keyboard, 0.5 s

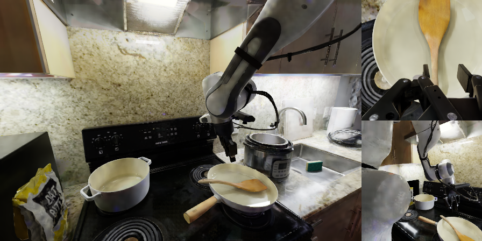R 204 302 560, 26 96 4, 7 2 -100, 44. Camera 536, -1 24 97, 100 3 0

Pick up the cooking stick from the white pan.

> f1 x1
